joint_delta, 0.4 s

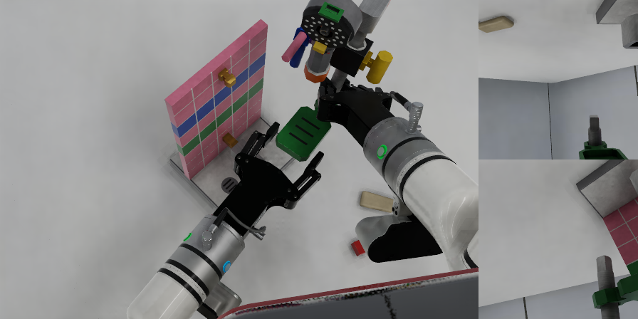R joints 10 110 -137 -113 -22 65 252, 410 -113 209, 80 14 -58, -1 98 22, 16. L joints -6 -118 143 66 -21 27 188, 347 -49 184, 69 -71 -15, 71 70 0, 57. Camera 100 55 831, 35 -6 -93, -16 -99 0

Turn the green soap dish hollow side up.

R500500500500500500500484 L479501515493441505537501
